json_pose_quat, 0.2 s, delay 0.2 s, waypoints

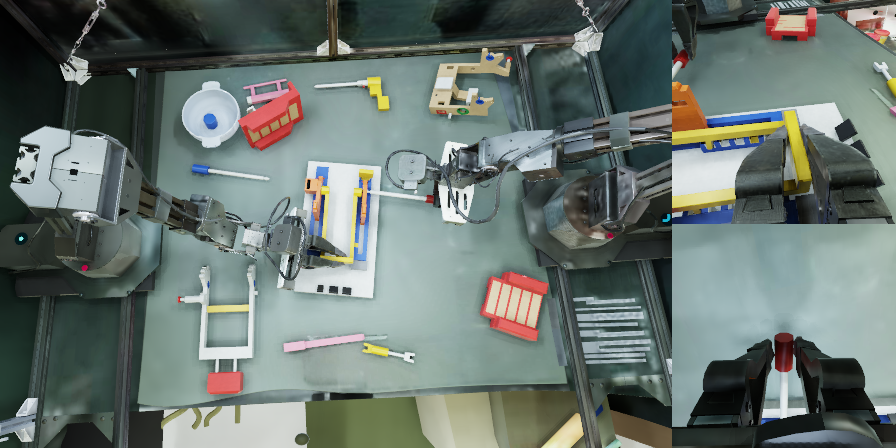R 53 -194 40, 3 17 -98, -98 18 1, 16. L -59 10 48, -21 -94 -27, -98 21 1, 10. Camera -204 20 861, 26 -1 -97, -6 -100 -1
{"right": {"position": [0.053, -0.194, 0.040], "rotation": [0.066, -0.639, 0.764, 0.059], "gripper": 0.016}, "left": {"position": [-0.059, 0.010, 0.048], "rotation": [0.472, 0.502, -0.620, 0.376], "gripper": 0.010}}

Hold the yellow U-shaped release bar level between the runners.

{"right": {"position": [0.058, -0.195, 0.046], "rotation": [0.043, -0.654, 0.754, 0.056], "gripper": 0.000}, "left": {"position": [-0.059, 0.009, 0.051], "rotation": [0.467, 0.501, -0.621, 0.381], "gripper": 0.000}}
